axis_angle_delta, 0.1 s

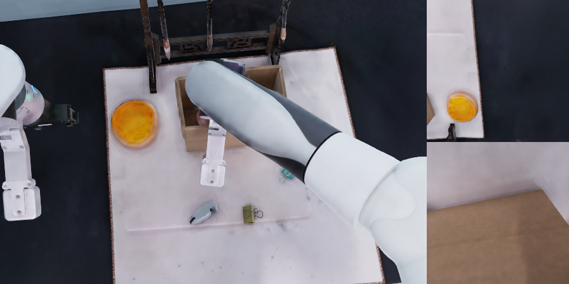R 587 21 66, 32 1 -95, 13 99 5, 46. L 513 297 198, 22 0 -97, -5 100 -1, 44. Camera 170 48 999, 35 -1 -94, -4 -100 0

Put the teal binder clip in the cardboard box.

right position: 0.2 0.0 4.3; rotation: 0.46 -0.88 0.09 0.3; gripper: 4.6
left position: 0.0 0.0 0.0; gripper: 4.4
